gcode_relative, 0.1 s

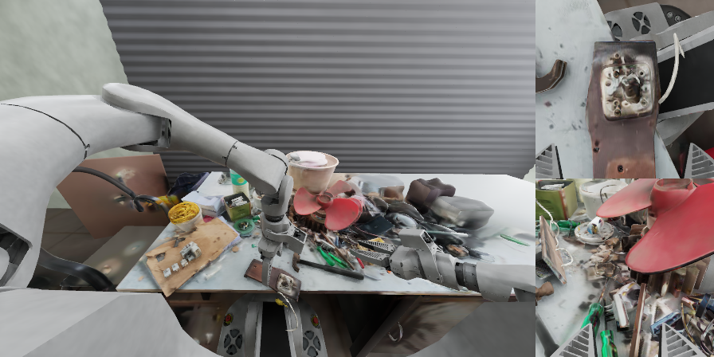R 151 -312 115, 69 49 -53, 58 -82 1, 54. L 96 8 72, 1 0 -100, -91 42 -1, 107. Base. Camera -235 25 598, 89 1 -46, 2 -100 1

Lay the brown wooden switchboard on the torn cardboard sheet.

T1 G91 G1 X0.0 Y0.0 Z0.0 A0.0 B0.0 C0.0 S54.9
T2 G91 G1 X-0.3 Y0.2 Z-12.4 A0.0 B0.2 C-0.1 S108.4
